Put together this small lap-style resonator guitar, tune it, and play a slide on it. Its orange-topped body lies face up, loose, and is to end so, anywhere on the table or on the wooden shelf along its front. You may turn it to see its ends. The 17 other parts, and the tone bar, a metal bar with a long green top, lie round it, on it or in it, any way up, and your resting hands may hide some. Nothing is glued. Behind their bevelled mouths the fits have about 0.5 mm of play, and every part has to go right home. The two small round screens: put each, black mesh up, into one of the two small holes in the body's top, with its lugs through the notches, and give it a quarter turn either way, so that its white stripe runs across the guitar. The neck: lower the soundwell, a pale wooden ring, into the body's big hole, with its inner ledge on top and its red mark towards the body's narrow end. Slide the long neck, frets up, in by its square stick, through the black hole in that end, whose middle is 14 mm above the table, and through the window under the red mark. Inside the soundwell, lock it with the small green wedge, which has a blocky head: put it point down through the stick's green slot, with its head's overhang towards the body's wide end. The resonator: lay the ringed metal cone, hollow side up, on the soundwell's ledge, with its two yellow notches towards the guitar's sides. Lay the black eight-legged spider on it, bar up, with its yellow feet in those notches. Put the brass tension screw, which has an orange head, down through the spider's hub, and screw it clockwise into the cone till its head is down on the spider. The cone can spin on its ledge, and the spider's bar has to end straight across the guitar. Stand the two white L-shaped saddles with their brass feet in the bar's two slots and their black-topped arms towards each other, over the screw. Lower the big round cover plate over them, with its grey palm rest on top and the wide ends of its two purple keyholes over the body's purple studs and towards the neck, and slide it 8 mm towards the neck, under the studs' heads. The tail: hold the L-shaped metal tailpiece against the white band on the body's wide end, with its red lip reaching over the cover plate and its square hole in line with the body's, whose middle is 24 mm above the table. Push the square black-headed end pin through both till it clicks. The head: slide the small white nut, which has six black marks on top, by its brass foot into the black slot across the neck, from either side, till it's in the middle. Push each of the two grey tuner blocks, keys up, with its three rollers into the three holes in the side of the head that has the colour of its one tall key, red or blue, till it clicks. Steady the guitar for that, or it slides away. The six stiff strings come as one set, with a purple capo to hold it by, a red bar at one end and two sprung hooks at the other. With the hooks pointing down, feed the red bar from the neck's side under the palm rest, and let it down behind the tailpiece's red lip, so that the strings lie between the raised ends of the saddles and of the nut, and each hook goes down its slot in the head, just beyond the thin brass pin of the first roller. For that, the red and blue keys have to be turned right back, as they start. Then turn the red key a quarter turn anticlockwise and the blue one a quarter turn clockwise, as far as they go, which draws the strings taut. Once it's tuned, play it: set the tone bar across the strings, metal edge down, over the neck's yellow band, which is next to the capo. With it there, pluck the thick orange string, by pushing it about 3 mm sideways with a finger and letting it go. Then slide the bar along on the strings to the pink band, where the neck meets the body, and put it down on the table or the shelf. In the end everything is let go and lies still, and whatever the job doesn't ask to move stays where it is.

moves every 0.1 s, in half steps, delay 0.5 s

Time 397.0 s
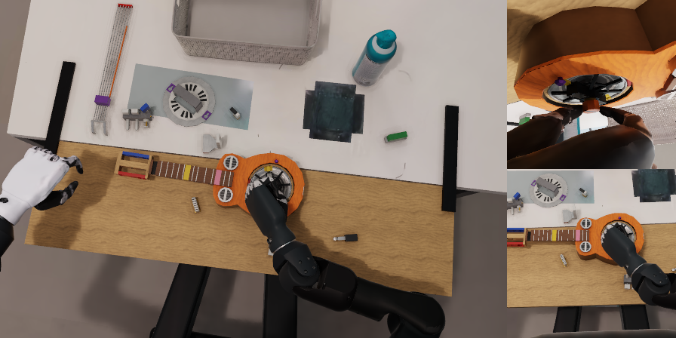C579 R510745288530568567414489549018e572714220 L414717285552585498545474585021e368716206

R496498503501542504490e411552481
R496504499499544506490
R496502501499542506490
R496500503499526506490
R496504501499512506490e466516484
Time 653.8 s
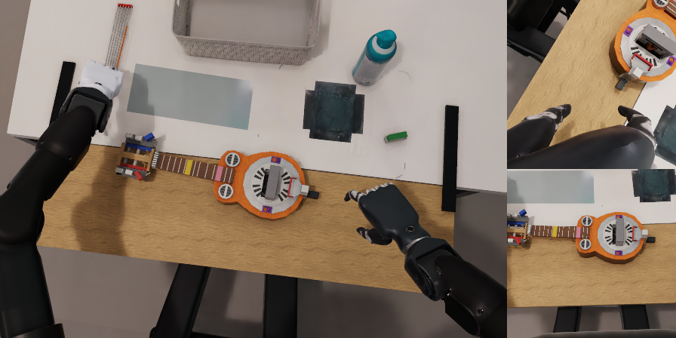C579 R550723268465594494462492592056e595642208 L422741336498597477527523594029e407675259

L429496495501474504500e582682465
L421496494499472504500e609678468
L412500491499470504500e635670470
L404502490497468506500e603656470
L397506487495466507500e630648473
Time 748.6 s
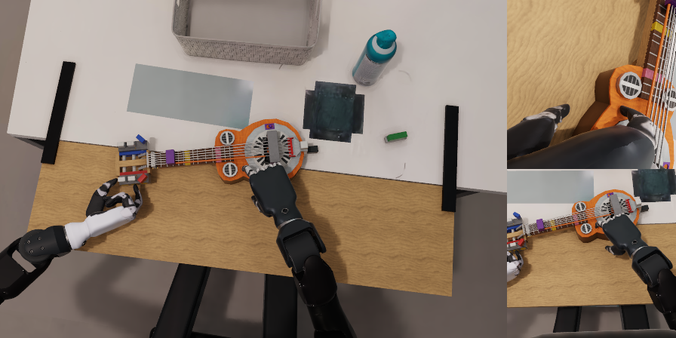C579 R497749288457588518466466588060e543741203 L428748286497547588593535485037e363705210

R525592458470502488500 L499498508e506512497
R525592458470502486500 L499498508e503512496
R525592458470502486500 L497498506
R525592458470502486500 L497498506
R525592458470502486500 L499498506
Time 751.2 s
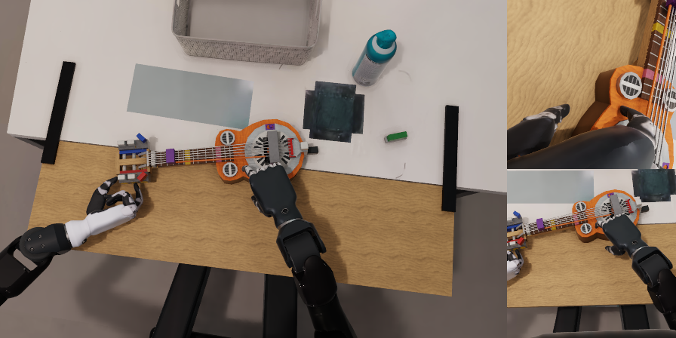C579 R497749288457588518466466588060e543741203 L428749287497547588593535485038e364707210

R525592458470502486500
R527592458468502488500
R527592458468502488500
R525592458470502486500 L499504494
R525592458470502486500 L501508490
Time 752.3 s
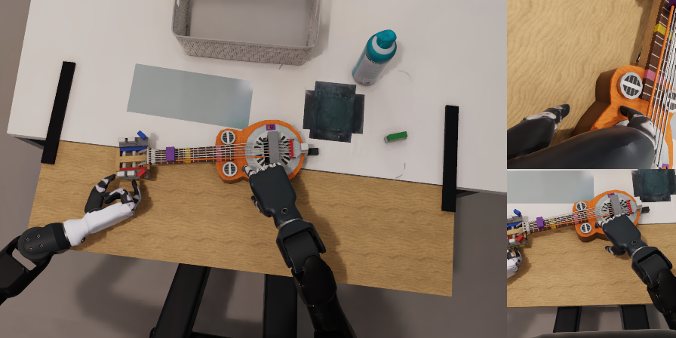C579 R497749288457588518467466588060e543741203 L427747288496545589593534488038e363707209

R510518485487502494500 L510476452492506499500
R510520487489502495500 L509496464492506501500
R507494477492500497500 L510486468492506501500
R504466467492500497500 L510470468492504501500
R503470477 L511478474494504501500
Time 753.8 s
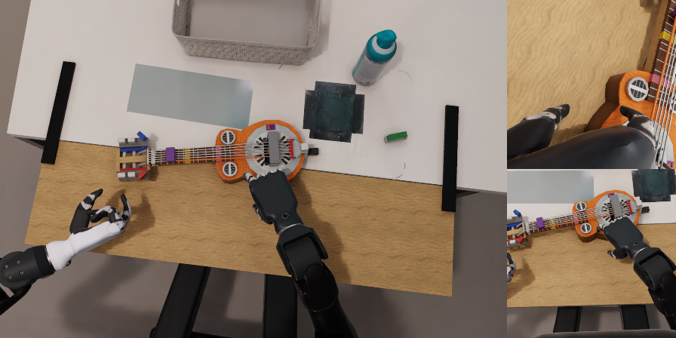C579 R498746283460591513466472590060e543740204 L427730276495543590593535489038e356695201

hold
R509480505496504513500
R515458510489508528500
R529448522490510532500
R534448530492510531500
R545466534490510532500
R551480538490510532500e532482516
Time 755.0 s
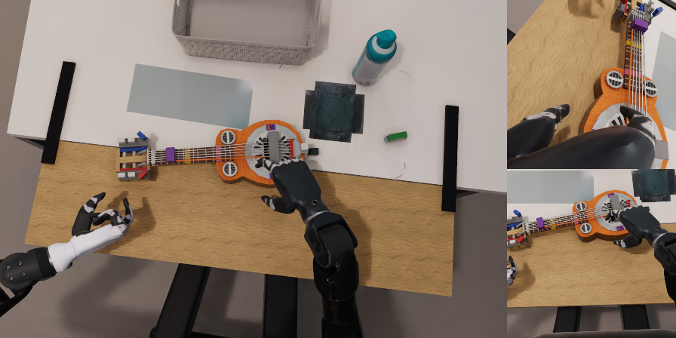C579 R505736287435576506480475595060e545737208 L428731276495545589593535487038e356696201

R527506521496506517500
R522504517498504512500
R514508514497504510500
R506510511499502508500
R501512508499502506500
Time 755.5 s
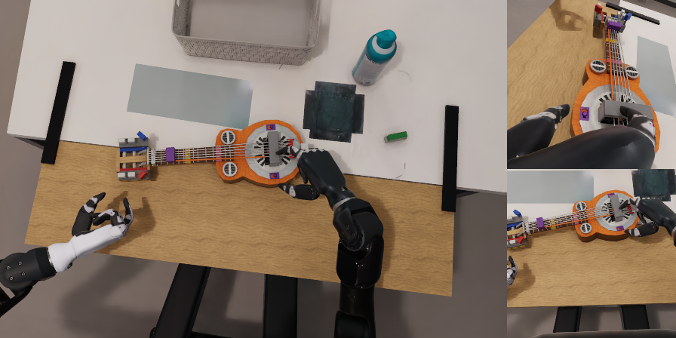C579 R514736294421561505491480597060e550735210 L428731275495545589593535487038e356696201

R499512508499502506500
R499512508499502508500
R497510506501502506500
R496506503
R496502501
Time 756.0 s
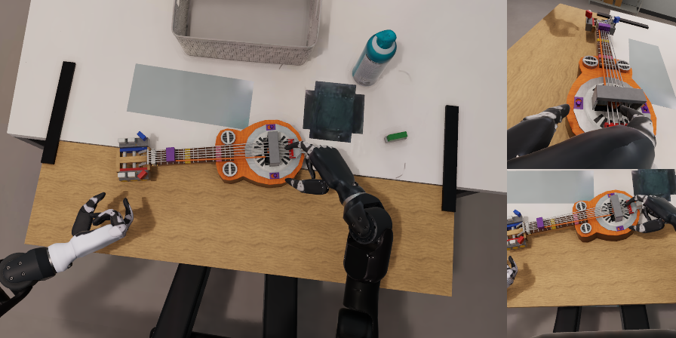C579 R519738297416553506496483598060e551734211 L428731275495545589593535487038e356696201

hold
hold
hold
hold
hold
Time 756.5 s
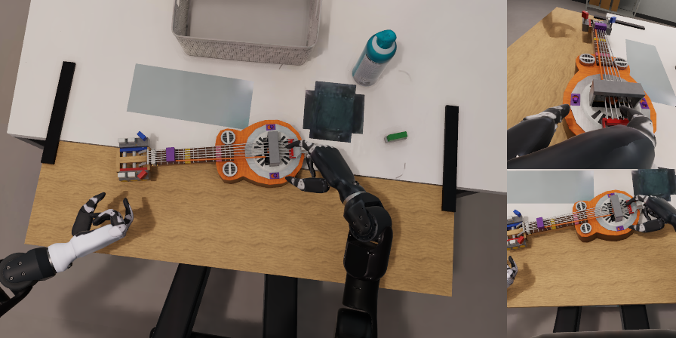C579 R519740298414550507498484599060e551734211 L428731275495545589593535487038e356696201

hold
hold
hold
R492498501
R486498500
R482498498
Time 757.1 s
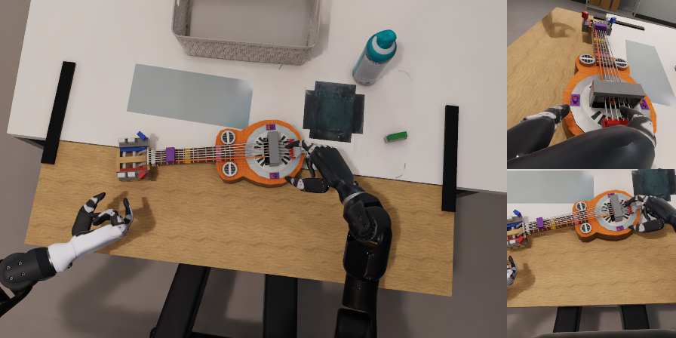C579 R519740298414550507498483598060e550735211 L428731275495545589593535487038e356696201

R486498500
R490500499
R492502499
R492500499
R492502499
R492502499
R494502501
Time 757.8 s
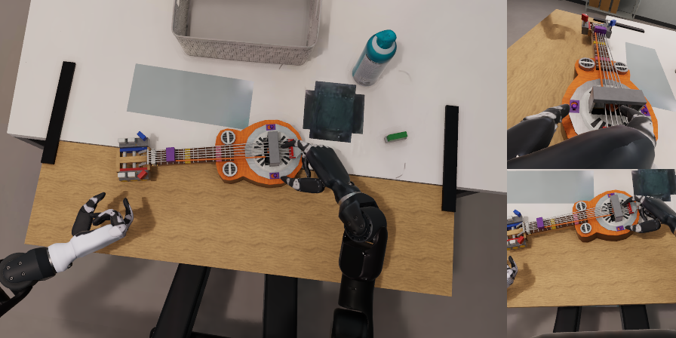C579 R516740298413549507498482598060e549735211 L428731275495545589593535487038e356696201

R494500499
R494502499
R496502499
hold
hold
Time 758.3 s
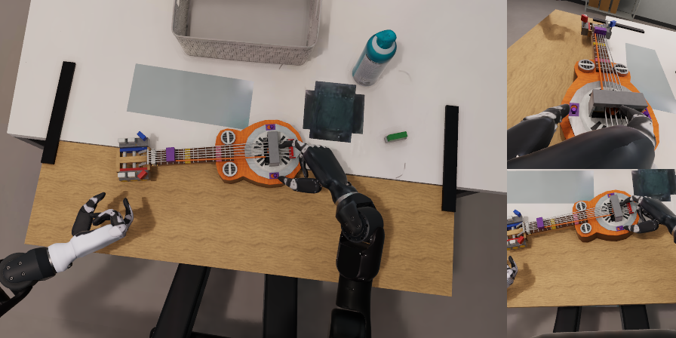C579 R515740298413549507498482598060e548735211 L428731275495545589593535487038e356696201

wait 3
R521488503499498490468
R543476508499498480468
R560476514502500467488
R567484521505502461500
R563492520505500459500
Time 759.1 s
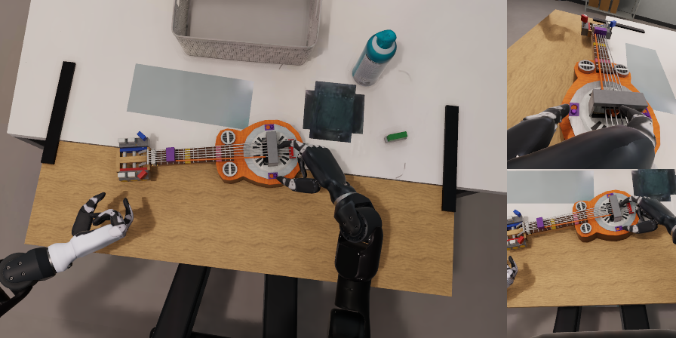C579 R514740298413549507498482598060e548735211 L428731275495545589593535487038e356696201

R561496520502500457500
R561496520502500457500
R561494520503500459500
R561494518503500459500
R561496518502500457500
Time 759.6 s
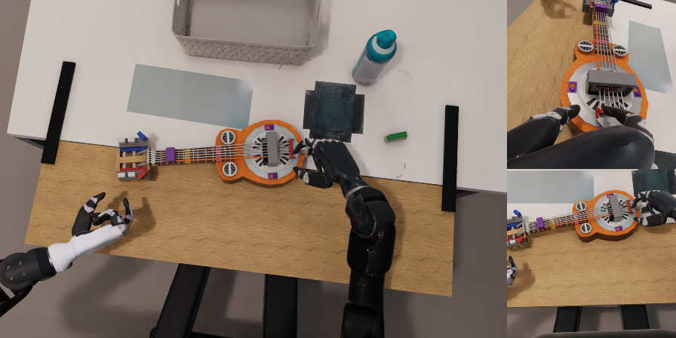C579 R524738300426567507495483598027e554731214 L428731275495545589593535487038e356696201

R559496519502498457500
R559496519503498459500
R559496520503500459500
R561496520503500459500
R557496521503500459500
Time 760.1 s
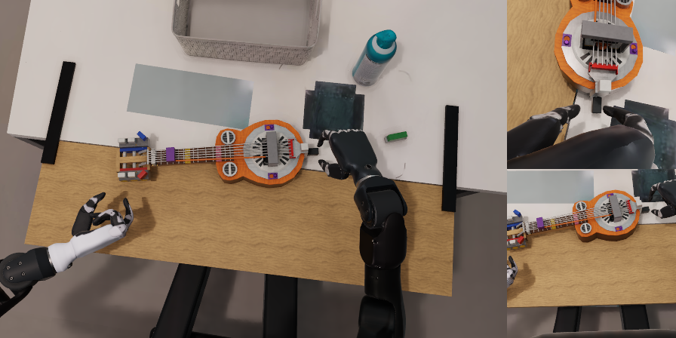C579 R537739305454588509489485598027e562724218 L428731275495545589593535487038e356696201

R559496520503500459500
R557496521503500459500e522468511
R557496521503500459500e522468511
R563496520502500457500
R563496520503502459500
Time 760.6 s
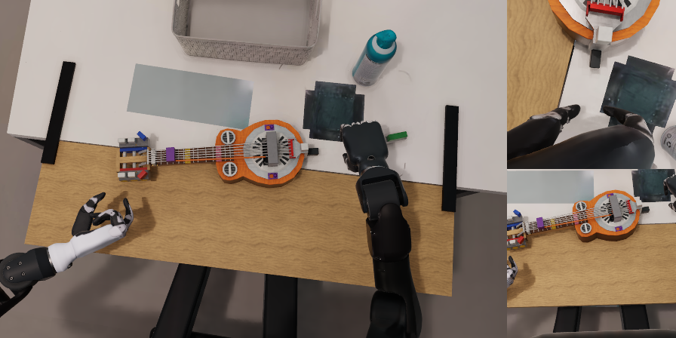C579 R551741309488599510484489598027e566718221 L428731275495545589593535487038e356696201

R557504519503502459500
R553508517503500459500
R532506510501500478500
R525514509500500482500
R526516511503500477500
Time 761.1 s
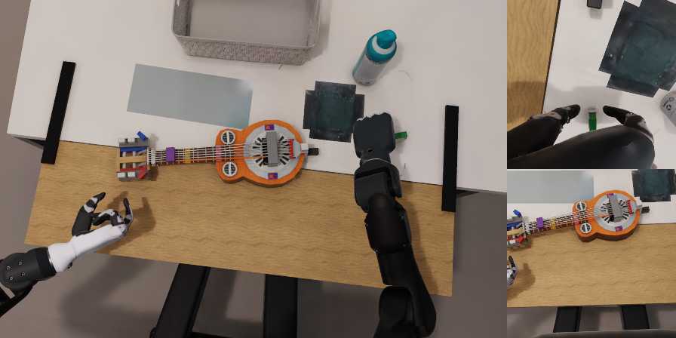C579 R565742313524597511481493598027e570712224 L428731275495545589593535487038e356696201

R525522509501502476500
R509516505500500486500
R506514503499500492500
R509510505501500494500
R510512503501500494500
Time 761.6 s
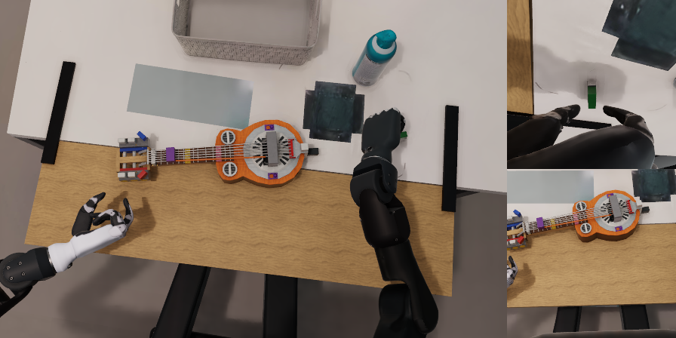C579 R576745316549586513480497598027e569710225 L428731275495545589593535487038e356696201

R510512503501500494500
R510512503501500494500
R510514503499500494500
R508512503499500494500
R504506501
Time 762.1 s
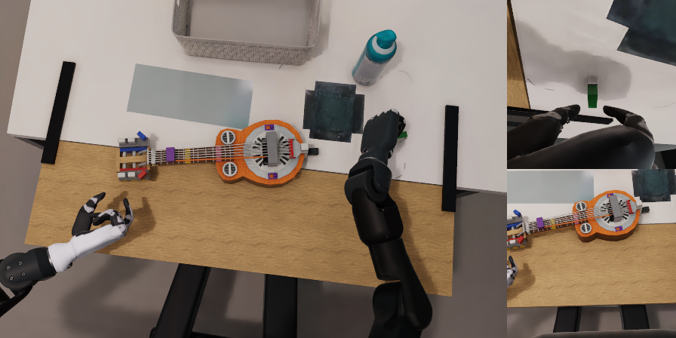C579 R579749317558580513480499598027e567711226 L428731275495545589593535487038e356696201

hold
hold
hold
R502498502
R508504503
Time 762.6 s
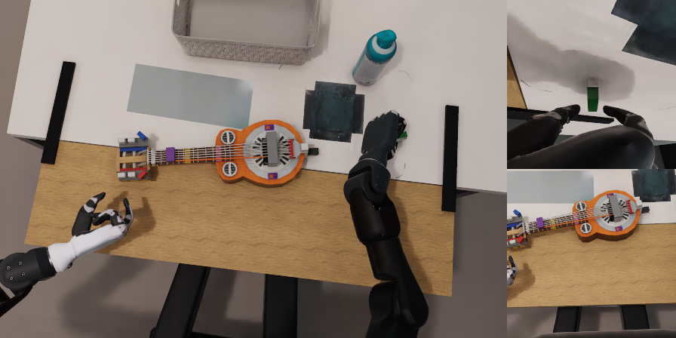C579 R581752318563577513479500598027e566712226 L428731275495545589593535487038e356696201

R513510504
R515512504502502500500
R510508503
R508508501
R508510503
R508510503
R506506501
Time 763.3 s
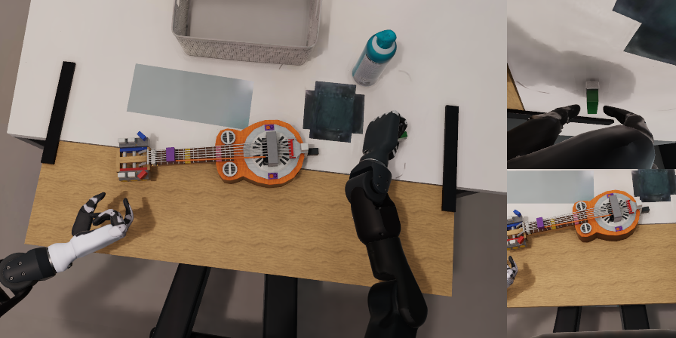C579 R583753318563576514479500598027e565712227 L428731275495545589593535487038e356696201

R504504503
R504500503
hold
hold
hold
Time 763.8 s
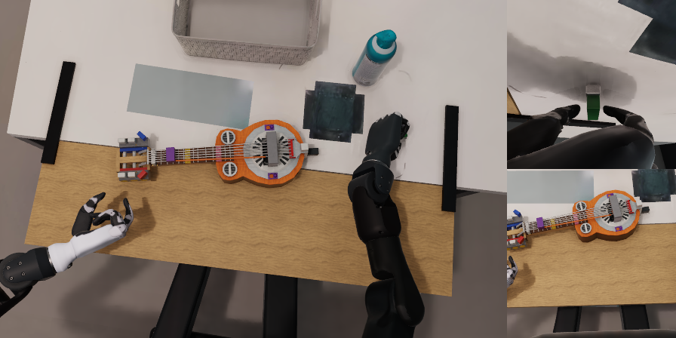C579 R585756318563576514480500598027e564712227 L428731275495545589593535487038e356696201

R500498500500502502473
R500498500500502502473
R500500500500500500493
R500500500500500500493
R500502500500500500493
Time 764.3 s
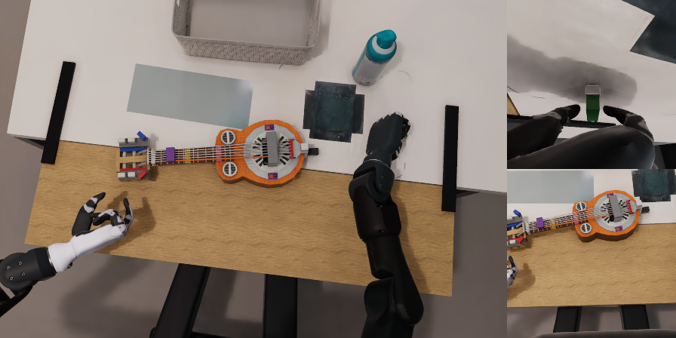C579 R585757319563576514480499598027e564712228 L428731275495545589593535487038e356696201

R500494500
R500484500
R500470500
R504462497
R506456499
R506454501
R506470501
R506486499
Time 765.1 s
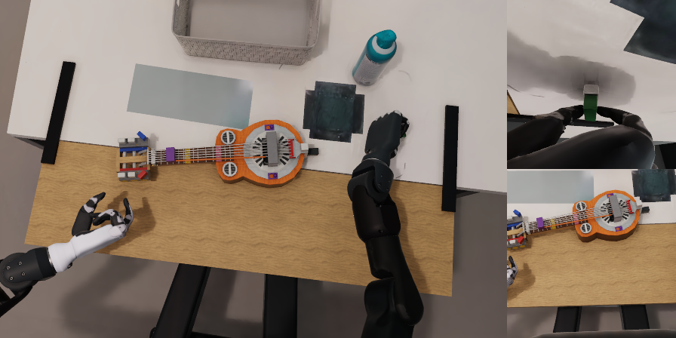C579 R584755319563577514480499598012e564712228 L428731275495545589593535487038e356696201

R506498497
R504500497
R504502497
R504502497
R504502497
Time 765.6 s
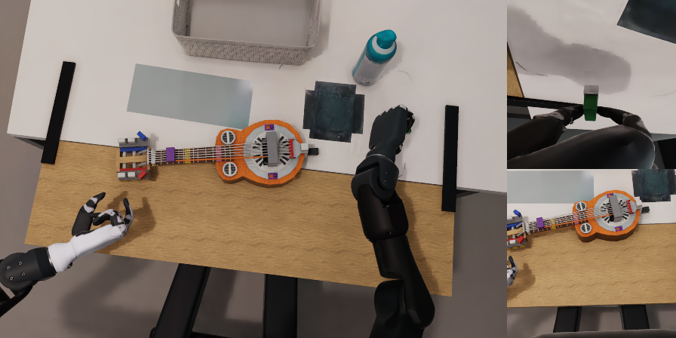C579 R584747320563576515479498598012e568709227 L428731275495545589593535487038e356696201

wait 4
R496470499500494500493 L500500500500500500488
R490440499500488500493 L500500500500500500488
R494434503502490500493 L500500500500500500494
R480436501502486498493
R461440497502478498493
R449438499504474499493
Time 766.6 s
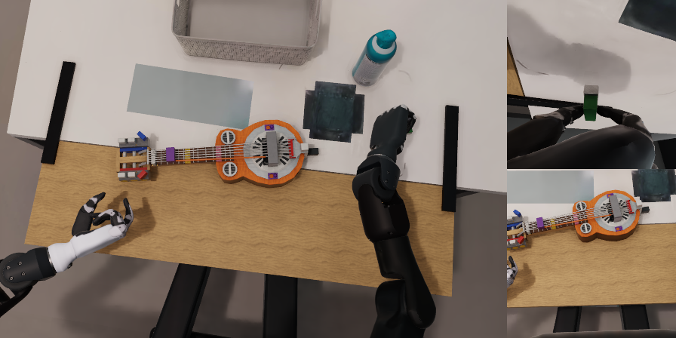C579 R584746319563577514479499598012e569709227 L428731275495545589593535487038e356696201

R445458495502476500493
R434476492502478498493e518478498
R424488492502476498493e512480500
R453490496501484496493
R455490498502486500493
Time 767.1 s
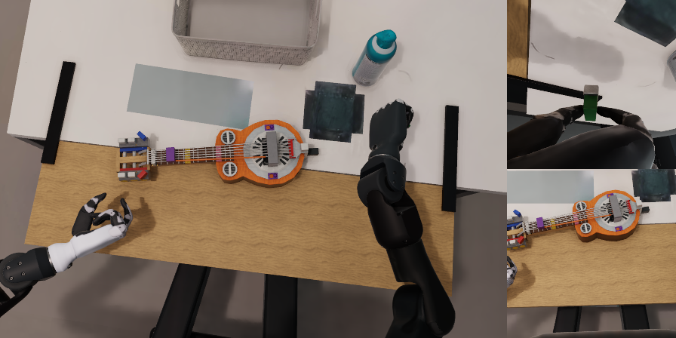C579 R578733318560577522466500594012e575705225 L428731275495545589593535487030e356696201

R441494494502482500493
R422498492502476500493
R445502493500484500493e501484506
R445504493500484500493e501480510
R435496496502478498493
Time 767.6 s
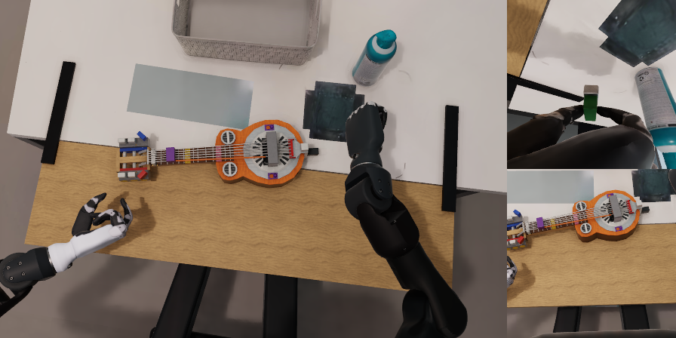C579 R564729317555577532450499587012e578701225 L428731275495545589593535487030e356696201

R423488496504474499493
R445494497502482500493
R441498496500482500493
R429498495500478500493
R412498491502474500493e484484518
